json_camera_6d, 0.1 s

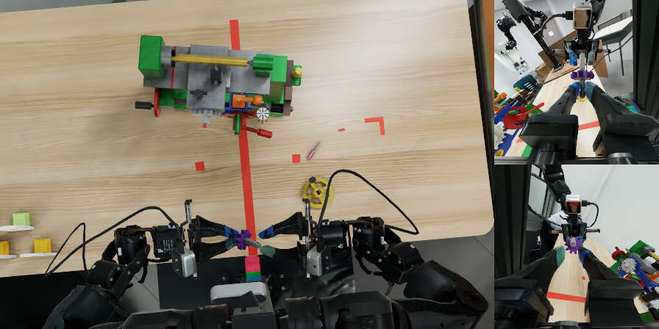R 29 146 1219, -100 6 0, -6 -93 -36, 21. L -22 138 1240, 100 -7 2, 6 92 38, 9. Camera 1470, 0 -8 -100
{"right": {"position": [0.029, 0.146, 1.219], "rotation": [0.026, 0.363, -0.932, -0.056, -0.930, -0.364], "gripper": 0.021}, "left": {"position": [-0.022, 0.138, 1.240], "rotation": [0.050, 0.375, -0.926, 0.060, 0.924, 0.378], "gripper": 0.009}}

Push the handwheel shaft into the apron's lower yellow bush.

{"right": {"position": [0.020, 0.147, 1.217], "rotation": [0.040, 0.363, -0.931, -0.056, -0.930, -0.365], "gripper": 0.021}, "left": {"position": [-0.023, 0.138, 1.241], "rotation": [0.051, 0.375, -0.926, 0.060, 0.924, 0.378], "gripper": 0.000}}
